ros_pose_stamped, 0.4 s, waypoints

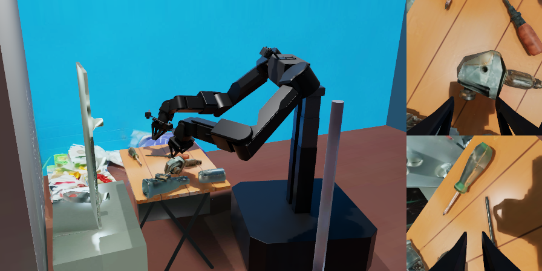R 604 -164 101, 46 23 -86, -45 -78 -45, 19. L 504 68 108, 25 -36 -90, -77 -64 5, 52. Camera 591 1778 817, -11 -93 -34, -99 12 0
right_pose: {position: {x: 0.6044, y: -0.1644, z: 0.1009}, orientation: {x: -0.922, y: 0.281, z: -0.194, w: 0.183}}
right_gripper: {position: 0.0189}
left_pose: {position: {x: 0.5041, y: 0.0676, z: 0.1076}, orientation: {x: 0.885, y: -0.407, z: 0.193, w: 0.115}}
left_gripper: {position: 0.0525}

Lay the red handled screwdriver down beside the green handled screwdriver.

right_pose: {position: {x: 0.5832, y: -0.1998, z: 0.1117}, orientation: {x: -0.945, y: 0.200, z: -0.218, w: 0.140}}
right_gripper: {position: 0.0200}
left_pose: {position: {x: 0.4817, y: -0.0005, z: 0.0989}, orientation: {x: 0.901, y: -0.360, z: 0.221, w: 0.097}}
left_gripper: {position: 0.0532}
